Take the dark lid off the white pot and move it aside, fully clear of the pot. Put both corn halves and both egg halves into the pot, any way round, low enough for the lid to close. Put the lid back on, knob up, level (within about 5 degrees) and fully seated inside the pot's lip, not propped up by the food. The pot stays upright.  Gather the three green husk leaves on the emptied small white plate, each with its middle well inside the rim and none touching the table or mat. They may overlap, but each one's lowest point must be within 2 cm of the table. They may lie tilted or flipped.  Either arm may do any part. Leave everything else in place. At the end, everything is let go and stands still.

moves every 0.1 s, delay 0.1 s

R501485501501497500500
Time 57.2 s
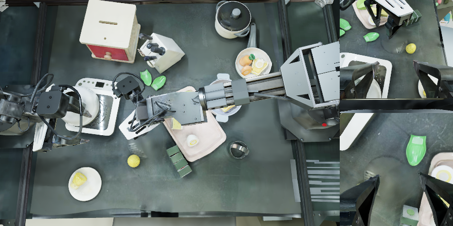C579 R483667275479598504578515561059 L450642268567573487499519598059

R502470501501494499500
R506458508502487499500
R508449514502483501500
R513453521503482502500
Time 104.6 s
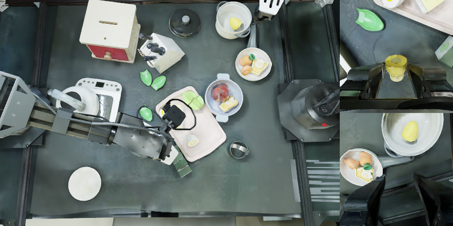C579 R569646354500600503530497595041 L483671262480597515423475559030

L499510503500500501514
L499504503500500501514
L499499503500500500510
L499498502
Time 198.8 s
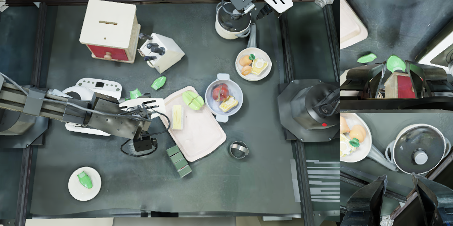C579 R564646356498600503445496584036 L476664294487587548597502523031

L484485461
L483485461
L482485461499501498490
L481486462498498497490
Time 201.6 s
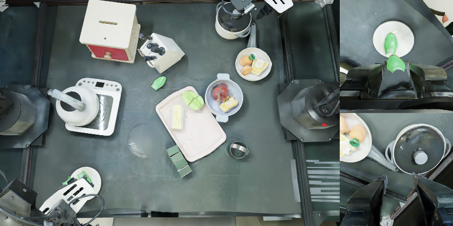C579 R564646356498600503445496584036 L435659230482596520575500566031

L494509495
L495508496
L496505496
L496503497
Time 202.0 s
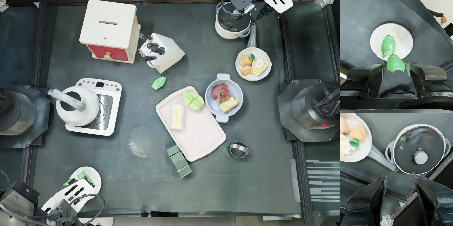C579 R564646356498600503445496584036 L434661229482596519574501567031

L496502498
L497502498
L497502498
L497501498
L496501498
L497501498
L497501497
L497501497
L497501498
L497501498
L497501498
L498501498
L498501499
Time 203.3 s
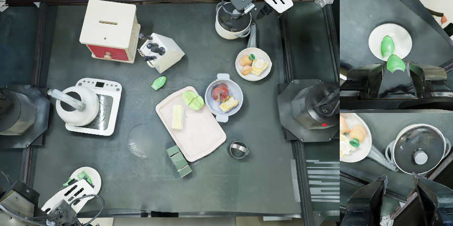C579 R564646356498600503445496584036 L434662229482596519575501567031

L498501499
L498500499
L498500499
L498501499
L498501499
L498500498
L497501499
L498501499
hold
L497510498500500500490
L495520497
L496524497
L496523497
L498519498
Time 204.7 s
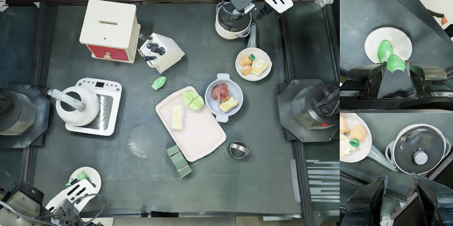C579 R564646356498600503445496584036 L433668228482596519574501567031

L497517499
L497511500501500500514
L498505500501500500514
L498501499500500500511
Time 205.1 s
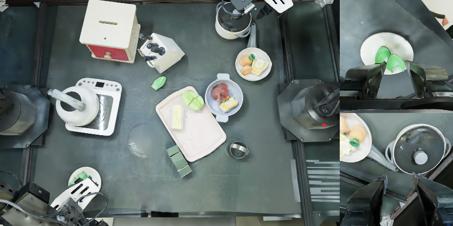C579 R564646356498600503445496584036 L433673228482597519574501567037

L498501499
hold
L498500499
hold
L501481499500504500500
L503463501500506500500
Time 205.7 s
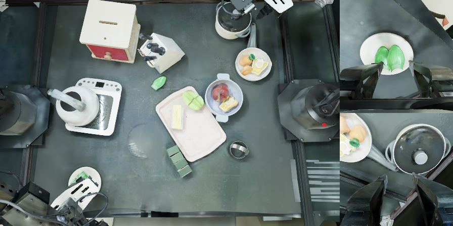C579 R564646356498600503445496584036 L433673228481596519574501567043

L512455509500511498505
L520456517499514497505
L525467526499512497505
L528476530498509497500
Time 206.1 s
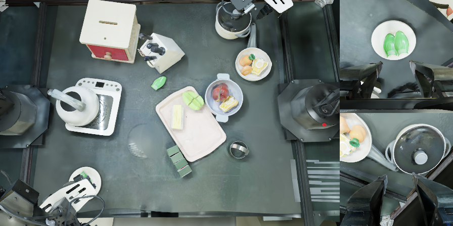C579 R564646356498600503445496584036 L435661233484596523582500557048

L529484532498508498500
L527489533499508498500
L526492534500509498505
L525494535500510498505
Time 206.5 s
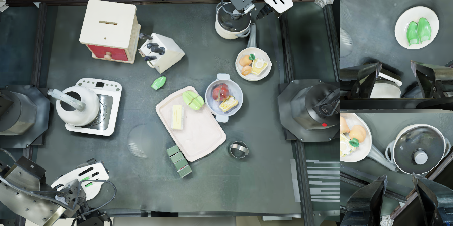C579 R564646356498600503445496584036 L444657244487596524588500547050

L526495535500510498505
L526496535501509498500
L526497535501510498500
L526498535501512498500
